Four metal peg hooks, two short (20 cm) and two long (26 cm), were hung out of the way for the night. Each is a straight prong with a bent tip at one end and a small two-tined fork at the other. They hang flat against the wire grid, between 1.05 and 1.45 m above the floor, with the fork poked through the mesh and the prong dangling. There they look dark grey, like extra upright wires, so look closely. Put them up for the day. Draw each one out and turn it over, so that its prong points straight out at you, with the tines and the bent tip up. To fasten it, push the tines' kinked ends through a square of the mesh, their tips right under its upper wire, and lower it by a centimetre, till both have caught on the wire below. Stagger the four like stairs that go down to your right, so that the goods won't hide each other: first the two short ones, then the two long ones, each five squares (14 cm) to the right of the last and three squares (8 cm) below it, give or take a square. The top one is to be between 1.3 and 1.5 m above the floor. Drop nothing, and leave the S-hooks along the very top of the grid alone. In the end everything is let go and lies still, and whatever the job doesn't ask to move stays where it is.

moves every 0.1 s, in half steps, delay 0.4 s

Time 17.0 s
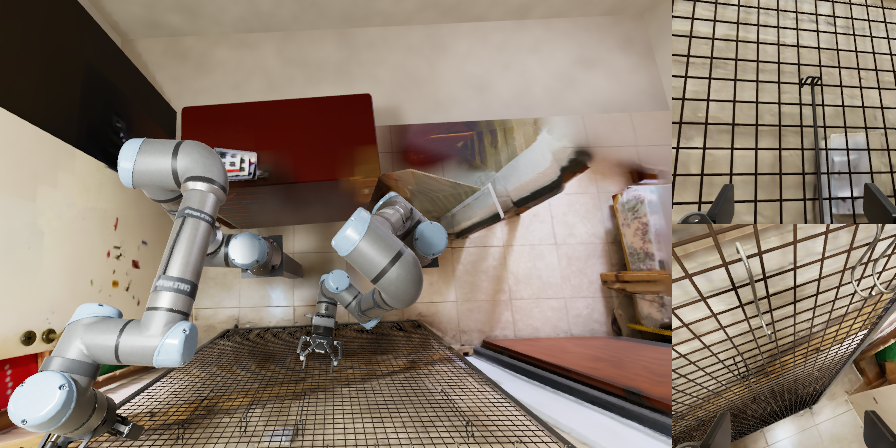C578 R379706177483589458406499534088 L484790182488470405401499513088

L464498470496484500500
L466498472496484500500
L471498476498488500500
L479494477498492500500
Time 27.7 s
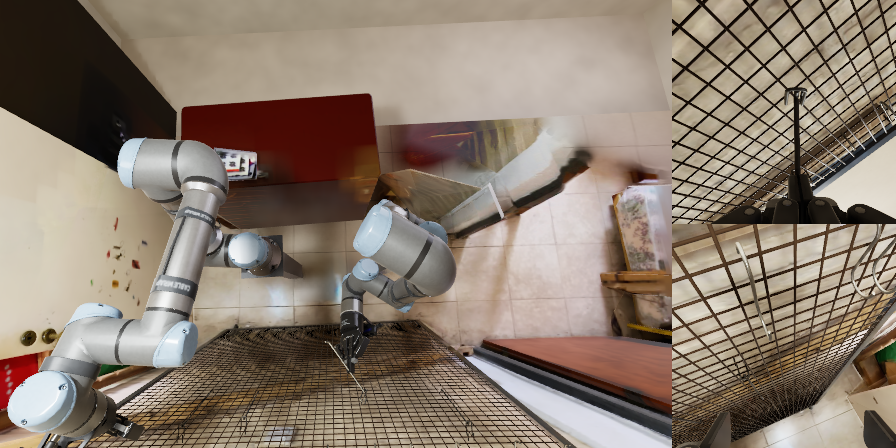C578 R379706177483589458406499534088 L512763191495444417577446532004

L538468500498532560497
L537450490498532560497
L537436480496530560497
L528422468497524546497
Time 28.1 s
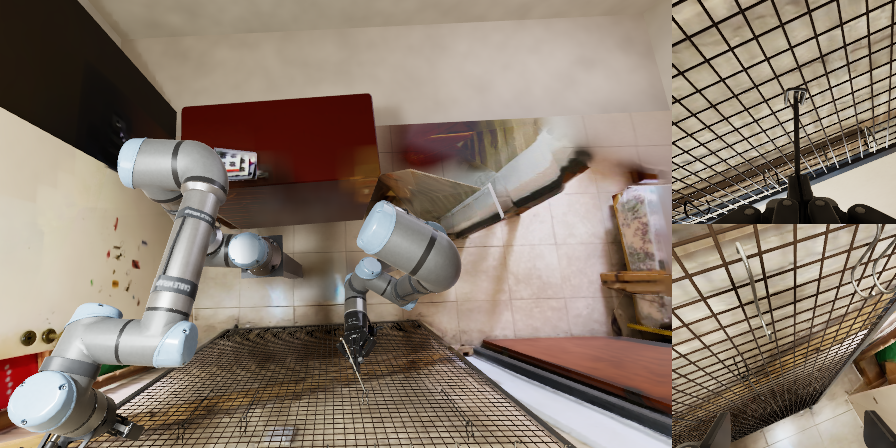C578 R379706177483589458406499534088 L516760192498443418592467521004

L519414457498516532497
L511424453499508518497
L507436450499504508497
L504458462
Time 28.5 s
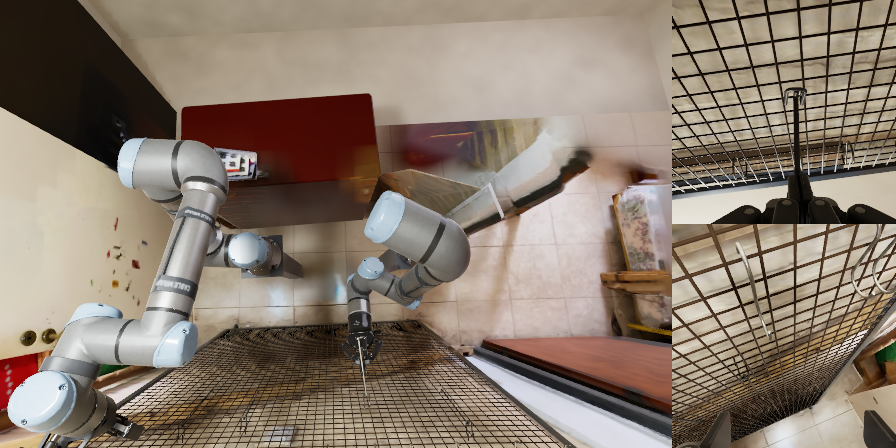C578 R379706177483589458406499534088 L520755191502442418599491508004

L502474474
L501486486
L501494492
L500496496
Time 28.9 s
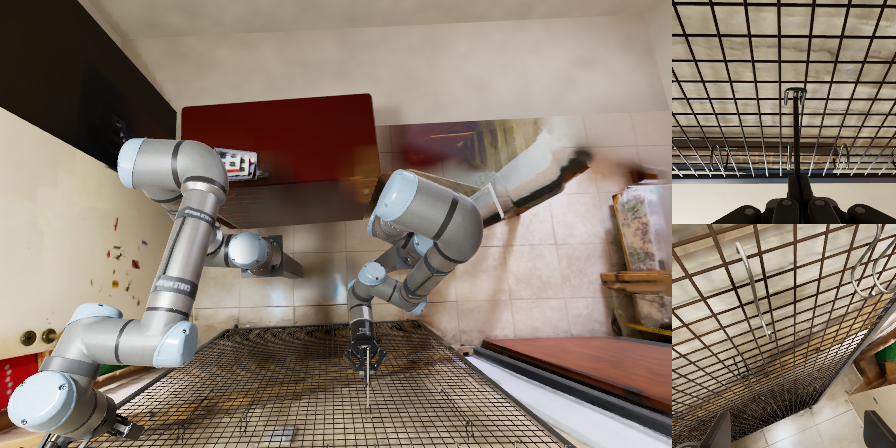C578 R379706177483589458406499534088 L522746186504442419600502504004

hold
hold
hold
hold
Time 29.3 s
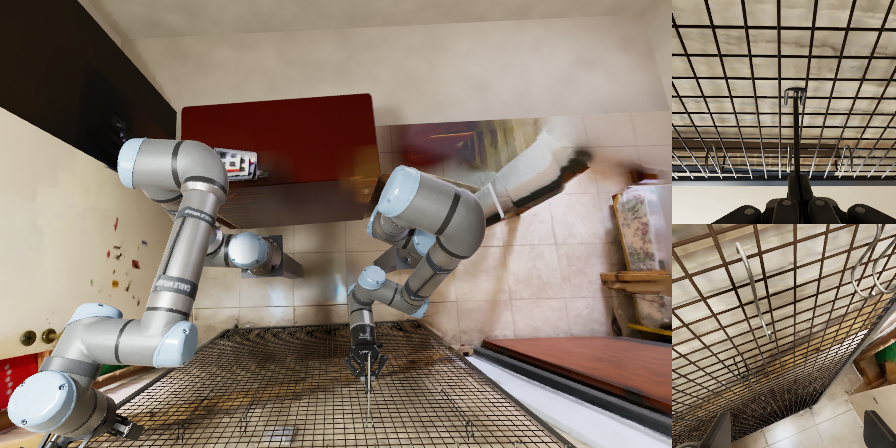C578 R379706177483589458406499534088 L522744183504442419600502503004

hold
L501496490
L501492480
L501492478
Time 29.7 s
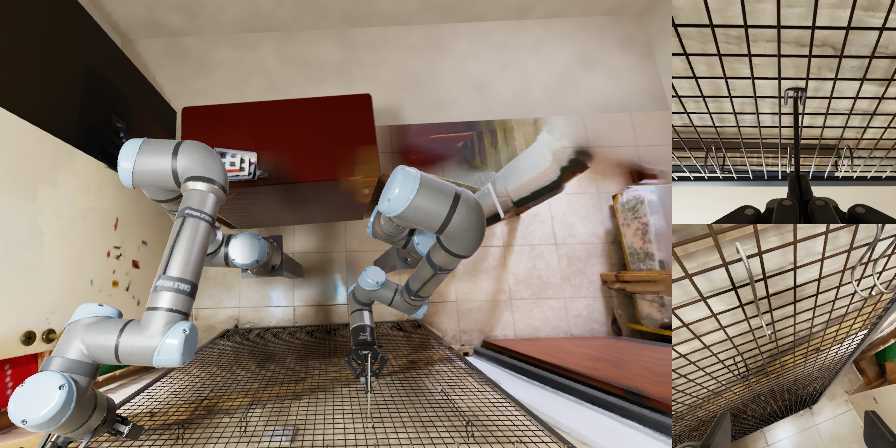C578 R379706177483589458406499534088 L522743183504442419600502503004

L501492478
L501492480
L501492480
L501492480
L501492480
L501492480
